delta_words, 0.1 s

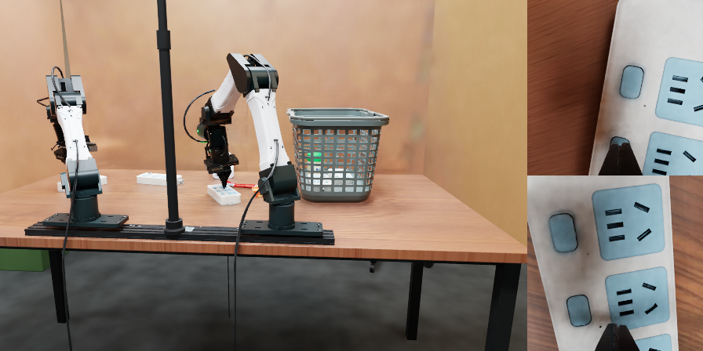R -128 331 1299, 9 98 20, 95 -15 28, 0. L -682 324 1473, 3 95 33, 91 11 -41, 0. Camera 381, 0 22 97, 100 0 0

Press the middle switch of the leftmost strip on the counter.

R left 12 up 8 away 5 tipaway 2 ccw 1 tipleft 1 L right 0 tipaway 0
